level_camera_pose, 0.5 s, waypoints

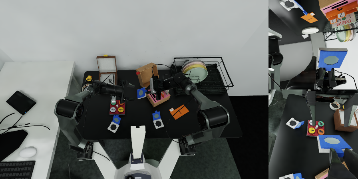R 71 785 456, -72 68 10, -4 -18 98, 15. L -17 813 459, 90 43 8, -1 -16 99, 76. Camera 1078, -1 86 51, 100 1 0
R518696364428568510496482598015 L496703365590543508499484599076

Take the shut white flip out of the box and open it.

R518696364428568509495482598000 L502706365590543508499483599078
